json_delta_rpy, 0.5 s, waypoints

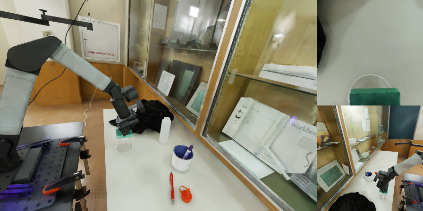R 397 79 110, 40 -3 -92, -7 -100 1, 48. Camera 283 -463 527, 43 80 -41, 90 -42 13

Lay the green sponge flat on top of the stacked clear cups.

{"arm": {"position": {"x": 1.6, "y": 3.7, "z": -13.0}, "rotation": {"roll": 0.2, "pitch": -0.5, "yaw": -0.1}, "grip": 0.61}}
